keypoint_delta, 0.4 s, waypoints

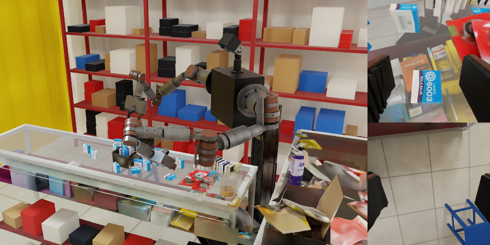R -331 787 2207, -23 97 -10, -84 -14 52, 72. L -67 730 1447, 50 65 58, 76 0 -65, 51. Camera 801, 0 34 94, 100 0 0

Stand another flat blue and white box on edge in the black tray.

R499498499499501499499501499 L500548501496502503502502496
